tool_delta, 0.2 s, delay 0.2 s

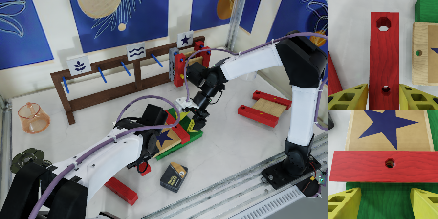R 77 645 571, -52 78 -34, -54 0 84, 55. L -86 607 413, -21 87 45, 84 -8 54, 32. Camera 693, 0 70 71, 100 0 0

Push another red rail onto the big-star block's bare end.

R506503498500502499501 L500500500500500500468
